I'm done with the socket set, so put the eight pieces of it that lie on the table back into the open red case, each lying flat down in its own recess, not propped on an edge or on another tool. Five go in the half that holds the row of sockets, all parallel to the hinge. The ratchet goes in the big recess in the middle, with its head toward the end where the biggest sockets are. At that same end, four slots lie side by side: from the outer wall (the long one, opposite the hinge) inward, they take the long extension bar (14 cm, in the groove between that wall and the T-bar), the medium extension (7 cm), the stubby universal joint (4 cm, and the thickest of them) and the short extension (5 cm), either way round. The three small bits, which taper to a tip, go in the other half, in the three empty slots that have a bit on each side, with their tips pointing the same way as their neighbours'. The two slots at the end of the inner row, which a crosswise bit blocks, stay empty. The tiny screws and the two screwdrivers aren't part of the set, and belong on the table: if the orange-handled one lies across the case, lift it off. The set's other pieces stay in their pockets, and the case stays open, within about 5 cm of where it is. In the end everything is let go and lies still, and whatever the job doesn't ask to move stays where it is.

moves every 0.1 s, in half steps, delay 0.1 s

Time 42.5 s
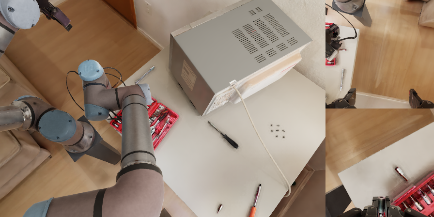C569 R438716335500600499591501541013 L404638387510598515418500557088

R606490397501336501490
R611494393501332501490
R612496389501328501490
R615498386501324501490
R618498383501320501490
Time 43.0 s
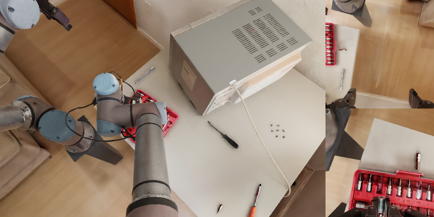C569 R453714321500600499534501594013 L404638387510598515418500557088

R621498380501316501490
R622502379501312501490
R624506378501308501490
R614520387501328501490
R602534398501348501490
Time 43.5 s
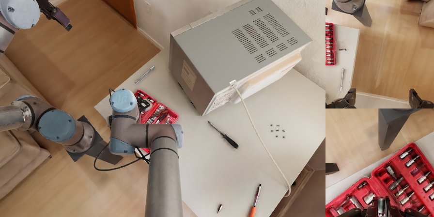C569 R466714308500600499465501594013 L404638387510598515418500557088

R580548419501384501490
R558556439501418501490
R537550460500450500490
R519538477500474500490
R510524488500488500490
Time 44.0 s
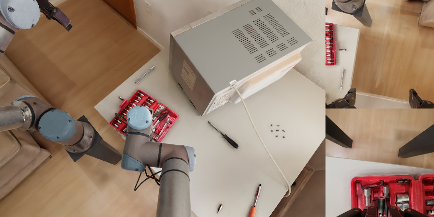C569 R477721297499600500421500561013 L404638387510598515418500557088

R504516493
R503508497
R501504499
hold
hold
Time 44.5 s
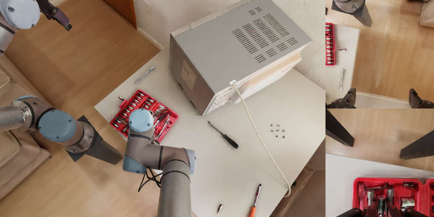C569 R478723296499600499419500559013 L404638387510598515418500557088

hold
R500502497
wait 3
R500500500500500500514
R500498500500500500506
R500492500500500500506
R500484500500500500506
R501462504500500500508
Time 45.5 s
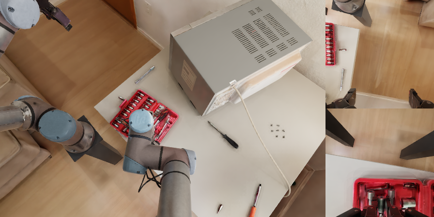C569 R478723296499600499419500559023 L404638387510598515418500557088

R501442510
R497440541503502497512
R495446571504504496512
R492462623507506496510
R490478667507506496508
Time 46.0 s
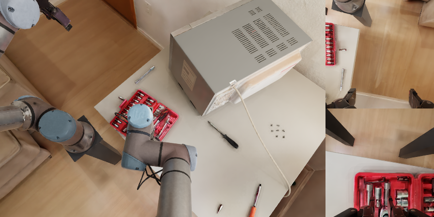C569 R478716302500600501420500560028 L404638387510598515418500557088

R487488705509508495500
R485496729507508493500
R483500741507510493500
R483502747507510493500
R481502748507510493500
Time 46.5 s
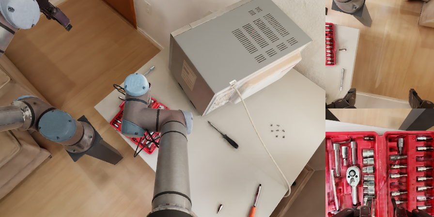C569 R476714330503600504422500563031 L404638387510598515418500557088

R481502751507510493500
R480504747507510493500
R482506743507508493500
R484518713507508493500
R485530682506506495500
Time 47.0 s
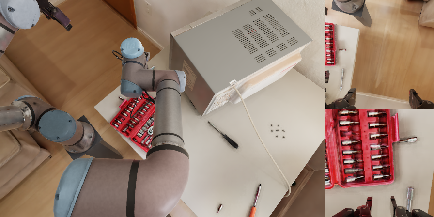C569 R474714368507599508426500567031 L404638387510598515418500557088

R489542628504504496500
R492550585
R494544549
R496536525
R497524514
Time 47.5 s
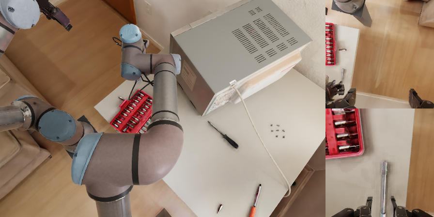C569 R473720387509599510427500568031 L404638387510598515418500557088

R498514507
R497508503
R497504503
hold
hold
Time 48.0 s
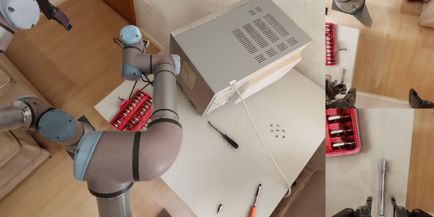C569 R472722388509599510427500568031 L404638387510598515418500557088

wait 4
R497508494
R495518491
R490530487500502500495
R486540485499502501495
R489536488499502501490
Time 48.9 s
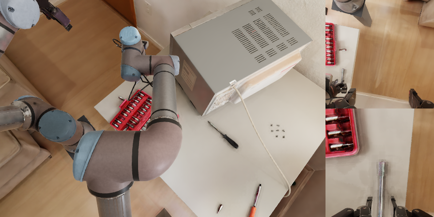C569 R472724387509599510427500569031 L404638387510598515418500557088

R492532491499500501490
R495522494500500500488
R499514496500500500490
R499508496500500500476
R500506497500500500478
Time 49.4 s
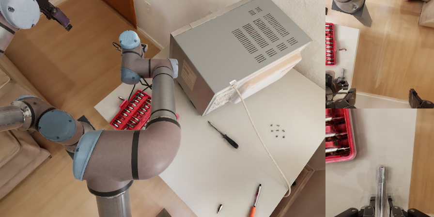C569 R470728386509599510427500569018 L404638387510598515418500557088

R500504497500500500481
R500504497500500500483
R499502499500500500493
R500502497500500500494
R500502497499500501494
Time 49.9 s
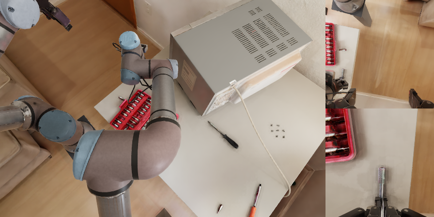C569 R470728386509599510427500569006 L404638387510598515418500557088

R500502497499500501494
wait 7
R500494497
R500488497
R500460494
R503432492
R508414465
R516406438501496499494
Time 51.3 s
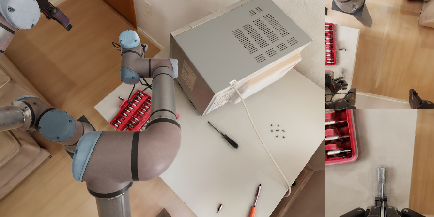C569 R470725385509599509427500569006 L404638387510598515418500557088

R527428383
R536450340500494500494
R545468303500492500494
R549482281500492500494
R552488267501492501494
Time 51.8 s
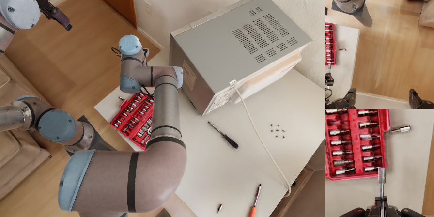C569 R474716368509599509426500567006 L404638387510598515418500557088

R552494261501492501494
R554496257501492501494
R554496257500492500494
R552500258501492499494
R551502262501492499494
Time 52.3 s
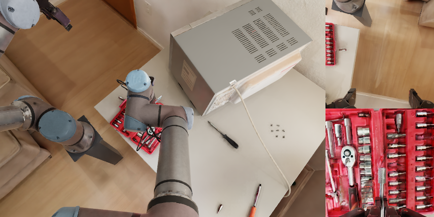C569 R482715332508599510423500564006 L404638387510598515418500557088

R544516293501492499494
R536528323500494500494
R525540375
R517548416
R510542452
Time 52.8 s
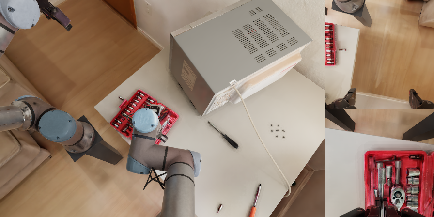C569 R489718301508599510421500561006 L404638387510598515418500557088

R505534476
R503520489
R502512496
R501506499
hold
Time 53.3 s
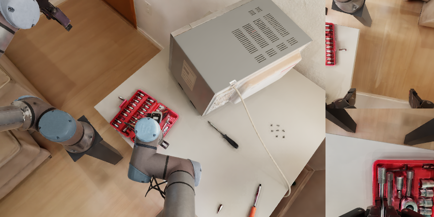C569 R490722298508599510421500561006 L404638387510598515418500557088

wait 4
R499500499
hold
hold
hold
R499500499500500500514
R500498500500500500507
R500492500501500501507
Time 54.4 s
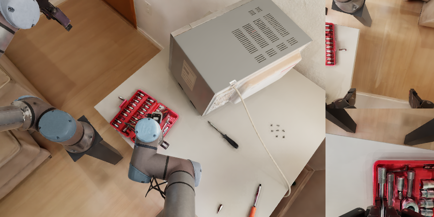C569 R490723298508599510421500561006 L404638387510598515418500557088

R500484500501500501507
R503464497500500500507
R506448495
R528448477499500501521
R545454457497500503521
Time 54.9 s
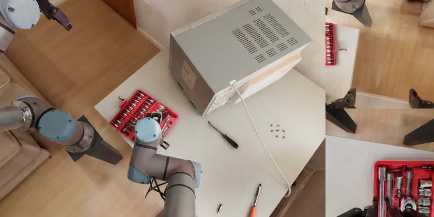C569 R490718297508599510421500561015 L404638387510598515418500557088

R580468425496500504519
R608484393494500505517
R630492369493500504508
R644498353493500504500
R650500344493500504500
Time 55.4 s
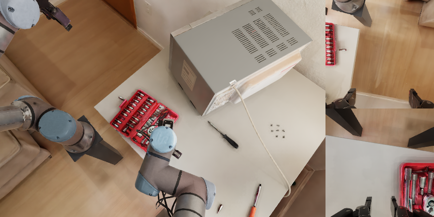C569 R503714285506599508421500561034 L404638387510598515418500557088

R653502339494500505500
R655502338493500507500
R656504336493502507500
R656504336493502507500
R655504335493502507500
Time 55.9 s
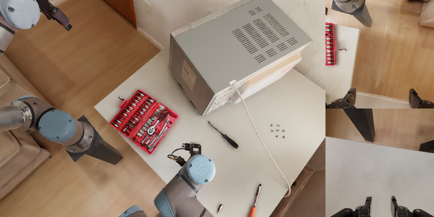C569 R529714259503600504421500561034 L404638387510598515418500557088

R652504337493500507500
R650506339493500507500
R631516359494500505500
R612528377496500504500
R580538413
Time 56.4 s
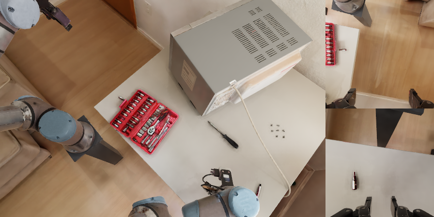C569 R551716237500600501421500561034 L404638387510598515418500557088

R554546441
R529542464
R515536481
R507524490
R503514494
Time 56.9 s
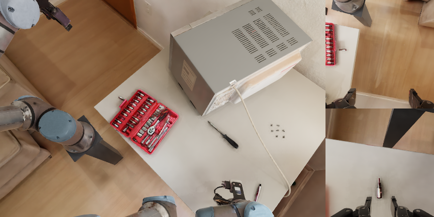C569 R558721230500600500421500561034 L404638387510598515418500557088

R503508497
R501504499
hold
hold
hold
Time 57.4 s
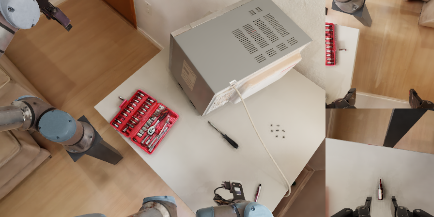C569 R558722229500600500421500561034 L404638387510598515418500557088

R497512494500498500500
R493522490500496500500
R492532486500494500495
R489540483500492500495
R490536487500494500490
R493530490500494500490
R496518496500496500488
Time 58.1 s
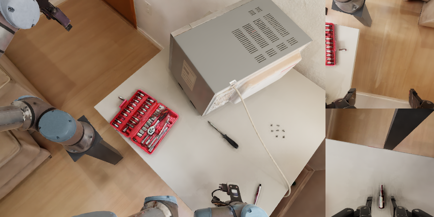C569 R557727227499600500419500559029 L404638387510598515418500557088

R499510499500498500490
R499506499500500500473
R500502500500500500475
R500502500500500500478
R500500500500500500480
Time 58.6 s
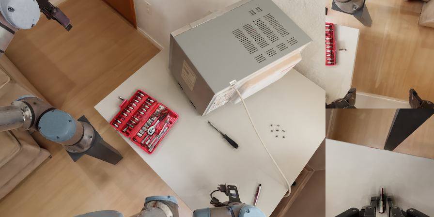C569 R556729227499600500419500558009 L404638387510598515418500557088

R500500500500500500490
R500500500500500500490
R500500500500500500490
R500492500
R500484500
R497458503500502500490
R497430506500506500490
R476416530500520500490
